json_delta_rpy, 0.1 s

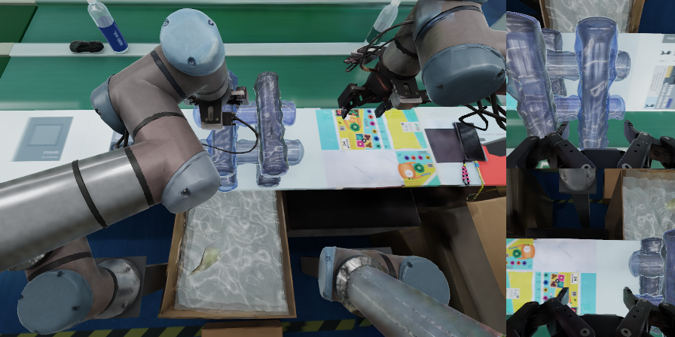R 412 -315 257, 0 0 -100, 0 100 0, 87. L 450 57 256, 39 0 -92, 0 100 0, 88. Camera 76 -8 743, 36 -4 -93, -3 -100 3

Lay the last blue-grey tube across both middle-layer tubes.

{"done": true}
